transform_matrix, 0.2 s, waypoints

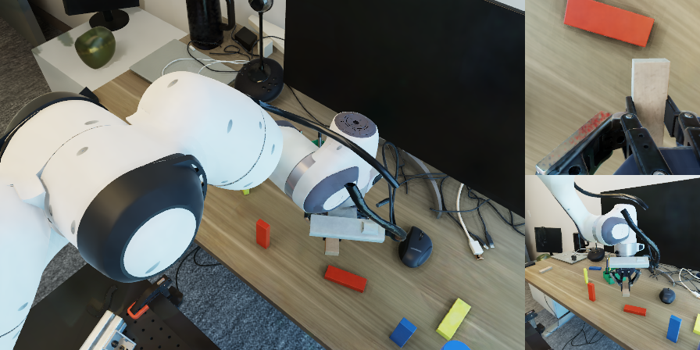R 670 -54 64, 1 -1 -100, -60 80 -1, 30. Camera 204 -279 887, 46 43 -78, 69 -73 0
matrix: -0.800 -0.600 0.009 0.670 -0.600 0.800 -0.008 -0.054 -0.002 -0.011 -1.000 0.064; gripper: 0.030

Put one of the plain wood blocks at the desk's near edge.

matrix: -0.928 -0.373 -0.001 0.597 -0.373 0.928 -0.004 -0.055 0.002 -0.003 -1.000 0.080; gripper: 0.012
